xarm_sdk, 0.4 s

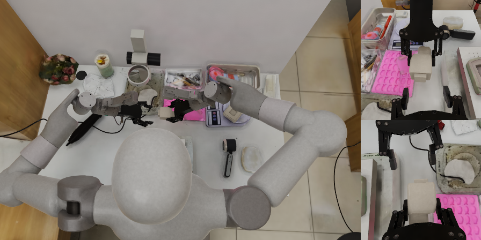R 376 0 179, -2 66 -75, 100 3 -1, 45. L 361 86 191, 10 -83 -55, -99 -11 0, 61. Camera -46 -40 1261, 34 0 -94, 4 -100 1
right.set_servo_cartesian([375.6, 0.4, 179.0, -179.4, -41.2, 91.1])
right.set_gripper_position(539)
left.set_servo_cartesian([361.0, 86.1, 191.1, -179.8, -56.8, -83.7])
left.set_gripper_position(735)

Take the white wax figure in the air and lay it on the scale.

right.set_servo_cartesian([392.4, -46.9, 169.7, -180.1, -41.2, 86.6])
right.set_gripper_position(0)
left.set_servo_cartesian([356.3, 116.2, 210.8, -179.7, -56.7, -83.8])
left.set_gripper_position(752)
